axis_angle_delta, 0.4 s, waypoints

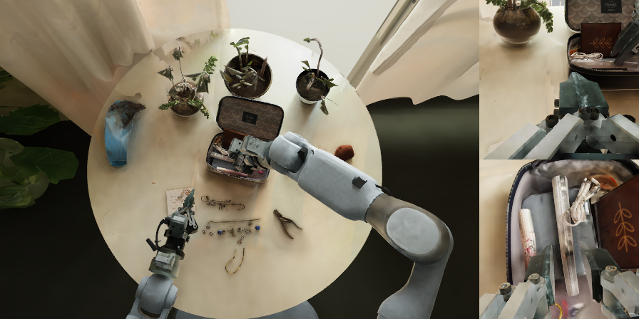R 532 125 43, 6 46 -88, 99 -13 0, 26. L 416 225 98, 95 -12 -27, -13 -99 -1, 0. Camera 269 71 1353, 20 3 -98, 15 -99 0

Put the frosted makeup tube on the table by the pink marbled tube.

right position: 0.0 -0.1 -1.4; rotation: -0.69 -0.45 0.57 0.1; gripper: 2.6
left position: 0.0 0.0 0.0; rotation: 0.98 -0.21 0.05 0.1
